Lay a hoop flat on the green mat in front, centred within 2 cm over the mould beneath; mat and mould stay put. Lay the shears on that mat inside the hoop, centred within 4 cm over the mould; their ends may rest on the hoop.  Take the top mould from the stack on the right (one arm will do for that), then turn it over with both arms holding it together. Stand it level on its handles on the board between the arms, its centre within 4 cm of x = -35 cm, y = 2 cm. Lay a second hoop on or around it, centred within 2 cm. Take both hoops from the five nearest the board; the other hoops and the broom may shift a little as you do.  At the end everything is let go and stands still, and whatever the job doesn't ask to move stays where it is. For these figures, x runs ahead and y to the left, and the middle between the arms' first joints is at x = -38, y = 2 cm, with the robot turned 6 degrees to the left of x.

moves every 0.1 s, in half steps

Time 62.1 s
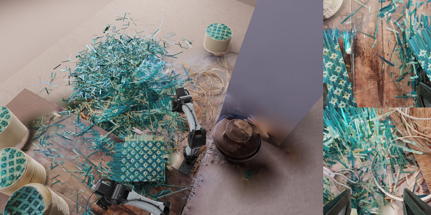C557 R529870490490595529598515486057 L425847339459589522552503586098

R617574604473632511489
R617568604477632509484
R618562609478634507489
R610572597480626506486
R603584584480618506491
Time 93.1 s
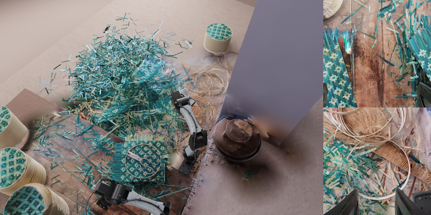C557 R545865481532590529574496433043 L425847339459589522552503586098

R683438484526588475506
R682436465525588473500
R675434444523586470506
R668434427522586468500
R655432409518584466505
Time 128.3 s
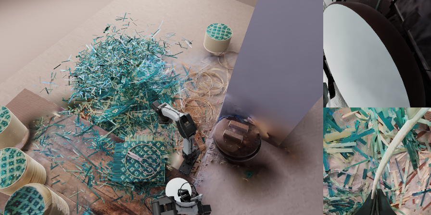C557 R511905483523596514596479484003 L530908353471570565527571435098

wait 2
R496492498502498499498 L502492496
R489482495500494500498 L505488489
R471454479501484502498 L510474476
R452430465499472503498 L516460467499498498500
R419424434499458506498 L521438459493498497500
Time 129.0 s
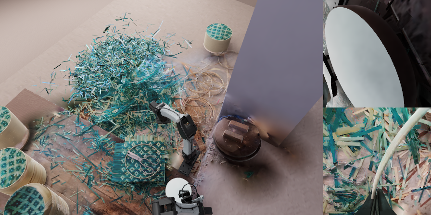C557 R506899480521596517598480492003 L532905350473571565526571434098

R399432412496448505498 L515422458489496495500
R391458383491442504498 L513388459479494487500
R394478366487442502498 L513360459471496479500
R405490354487442502498 L545350460470498448500
R414494348488440503498 L569356460470502424500
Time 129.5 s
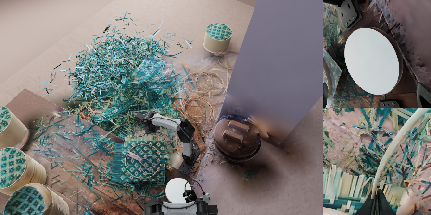C557 R484891457511597522593482533003 L542880344492582556543554427098

R431498342486440505498 L582362461474504409500
R445498337486440505498 L593360463478508401500
R466498332486438505498 L593346466481510397500
R479498328486438505498 L588330466483512393500
R502502325485436503498 L571314466486514394500
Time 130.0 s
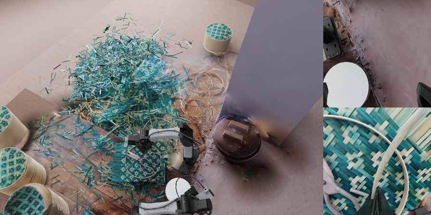C557 R473890423499598519570488571003 L553853339545577546560512421098

R517506326484436498498 L556302464488514397500
R535510328486436497498 L534296465490516400500
R548508332485436496498 L520294465491516405500
R565508337485434496498 L504312466492518414500
R573506341485434496498 L495324467493518422500
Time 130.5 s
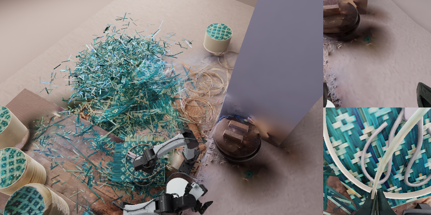C557 R480889388493599510530492595003 L554821334581543539552478417098

R590508352487434495498 L492352471494516434500
R602508358487434492498 L489370473495514443500
R616510368487434492498 L495400479497512456500
R623508375488434489498 L500420483498510465500
R634508387488434489498 L504438485498508472500
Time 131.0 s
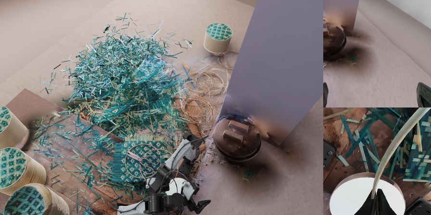C557 R502890360493600502482497598003 L550806332591523535542466416098

R640506397489434488498 L505448487499508477500
R649506410489434488498 L507452488498506479500
R657506417491434487498 L507458488498506482500
R658506431493436486498 L508460490499506484500
R657506439493438486498 L508460490499506484500
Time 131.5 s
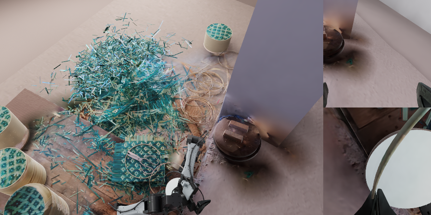C557 R533890344499600497440502580003 L550804332592520535540464415098

R642510452495446486498 L506464491498506487500
R629514463497452488498 L507474493498504489500
R597532475498464489498 L507488495
R571546480499474491498 L506500498
R540548485499486491498 L503504501
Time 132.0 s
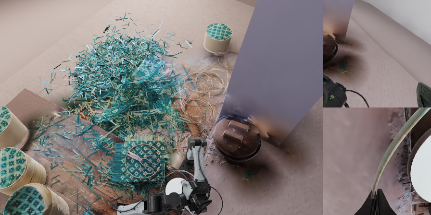C557 R553892340504600495421506560003 L551799331594514532535461415098

R525550490503492493498 L500504500
R517538493501496494498 L500504500
R514526493501496494498 L498504501
R514522495501496494498 L498504501
R515518497501496494498 L499504503
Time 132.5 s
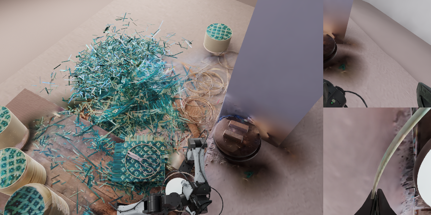C557 R554895339504600494420507560003 L551799330594514532535461415098

R513518498503496493498 L499504503
R514520500504496495498 L498504501
R512516499504496495498 L500504500
R507512500 L500504500
R504506499 L498504501
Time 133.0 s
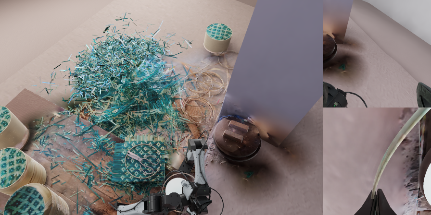C557 R555897339507600496419508558003 L551799330594514532535461415098

L498504501
L498504501
L498504501
L498504501
R498508501
R498518501
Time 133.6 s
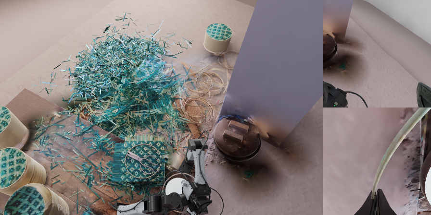C557 R556898339507600496419508558003 L551800330594515532535461415098

R500530500
R502536499
R502540496497500499498
R501538494
R499538491494502499498
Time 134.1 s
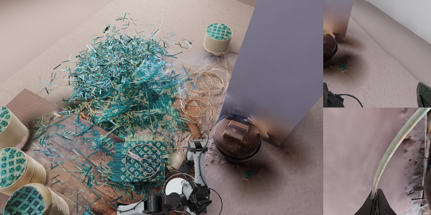C557 R556906340507600498419507558003 L551800330593515532535461415098

R497538492493502497498
R483530500494502499498
R470522509
R457512515498500504498
R450504519497500507498
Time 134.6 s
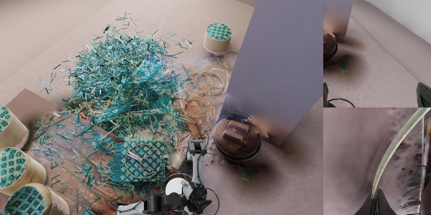C557 R552913343508600499419507558003 L551800330593515532536461415098

R460494515497498507498
R466488511496498508498
R476486504496500508498
R482486502496500508498
R486486500496502505498
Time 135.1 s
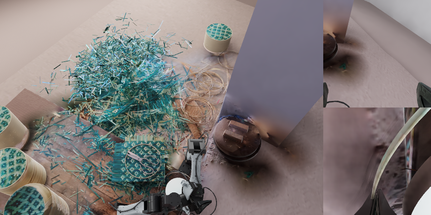C557 R549914345506600500418505557003 L551800330593515532536461415098

R486486500496502505498
R488486501496502505498
R488486501496502505498
R488488501
R492494503
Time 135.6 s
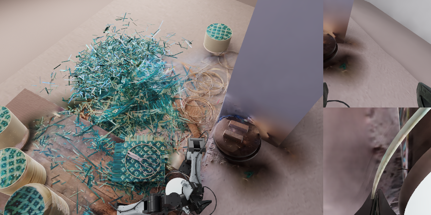C557 R548912345505600498419505558003 L551800330593515532536461415098

R495498503
hold
hold
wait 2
R497500502
R490500507
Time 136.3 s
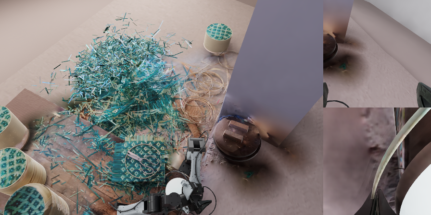C557 R547912346504600498419504558003 L551800330593515532536461415098

R483500511
R480500514
R480500514
R481502515
R477504520
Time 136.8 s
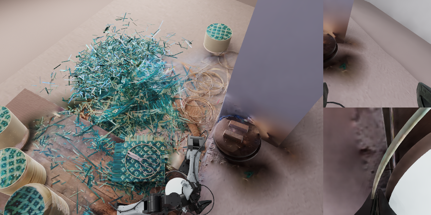C557 R544911347505600496419507558003 L551800330593515532536461415098

R473506524
R474508525507500503498
R475510527507500503498
R481510525508500504498
R484510523508500504498
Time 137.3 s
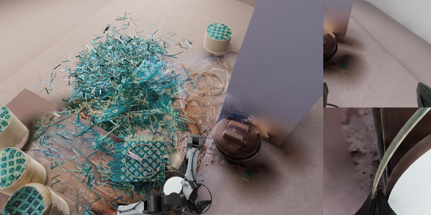C557 R541911348506600494419509558003 L551800330593515532536461415098

R489512520508500504498
R489512520509500503498
R489512520509500503498
R489512520509502503498
R491510518509502503498
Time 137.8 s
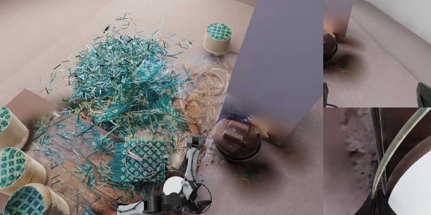C557 R540911348506600494418509557003 L551800330593515532536461415098

R492510517509502503498
R496508515508500504498
R496508512507500503498
R498506511507500503498
R498506508
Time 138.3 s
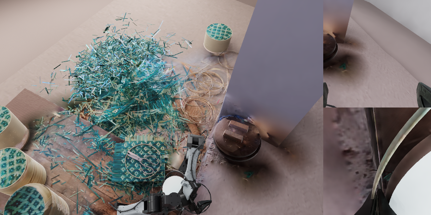C557 R540911349505600496419506558003 L551800330593515532536461415098

R500504507
R501502504
hold
R502498496
R502498496
R502498496
R502498496
R502498496
R502498496
R502498496
hold
R507502493
R515504490
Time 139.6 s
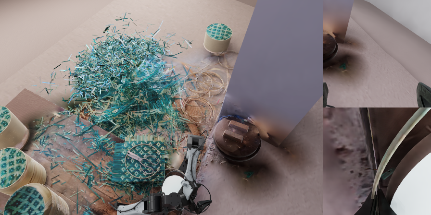C557 R539912351503600499418504558003 L551800330593515532536461415098

R523512484
R531518479
R527522476494502499498
R521526474491502497498
R515520468487502495498
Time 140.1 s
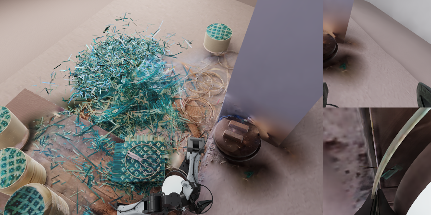C557 R542917353500600505418497558003 L551800330593515532536461415098

R512516465484502494498
R512508468484502494498
R511504470486502493498
R512500472487500495498
R512500472488500493498
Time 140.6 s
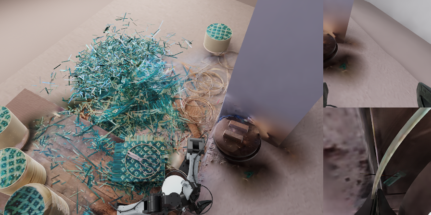C557 R542918352500600504419498558003 L551800330593515532536461415098

R512500472488500493498
R512498472488500493498
R512498475488500493498
R511496478488500493498
R511496485491500494498
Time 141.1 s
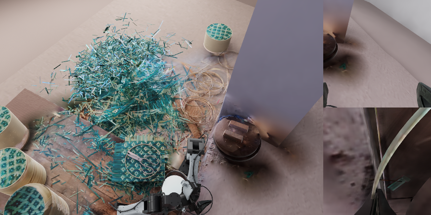C557 R542919350500600502419499559003 L551800330593515532536461415098

R509496489494500495498
R508496490495498496498
R506496491495498496498
R506496491495498496498
R506496491495498496498
R505498494
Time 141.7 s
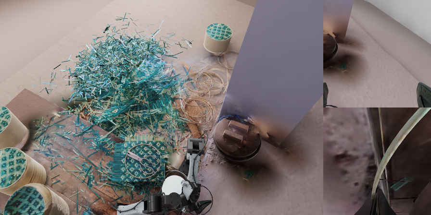C557 R543919349502600500419501559003 L551800330593515532536461415098

R502498496
hold
hold
hold
hold
R498500501501500502514
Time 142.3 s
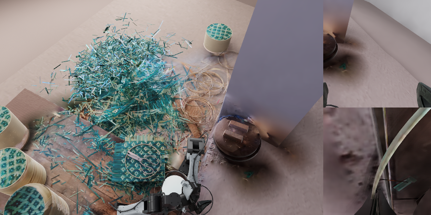C557 R543918349503600499419503559004 L551800330593515532536461415098

R498500501501500502510
R498500501501500502507
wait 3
R500494500
R500484500
R500458500
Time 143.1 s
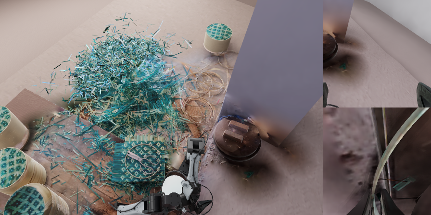C557 R543918348503600499419503558013 L551800330593515532536461415098

R501434497
R501404504501502502508
R506386515504502502508
R513386530508502502521
R518394541512504504517
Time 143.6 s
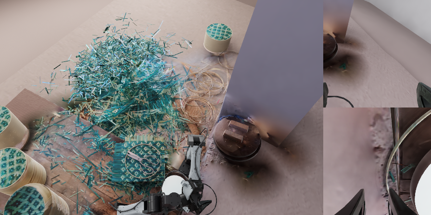C557 R546900344504600492417507556032 L551800330593515532536461415098

R517414546517506503519
R513428547517506503511
R505448543514508503509
R500460539512508504500
R495474532509508503500
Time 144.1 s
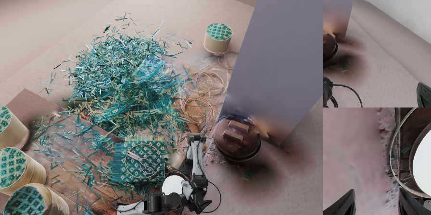C557 R550890347504600496417506556049 L551800330593515532536461415098

R492480524508506504500
R489484520505506504500
R490484517505506504500
R489484515505504504500
R490484514503504505500
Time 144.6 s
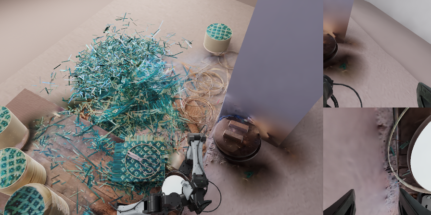C557 R550888349504600498418505557049 L551800330593515532536461415098

R491488511502504503500
R492494510
R492498506
R494500502
R494500499
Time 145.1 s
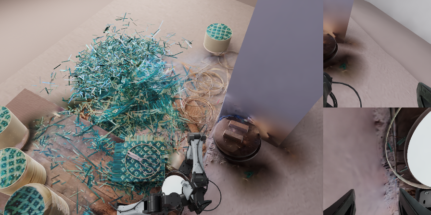C557 R550887350504600499418504558049 L551800330593515532536461415098

R496500498
R496500498
hold
hold
hold
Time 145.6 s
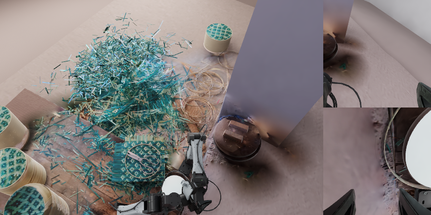C557 R550887350503600499418503558049 L551800330593515532536461415098

hold
hold
hold
hold
hold
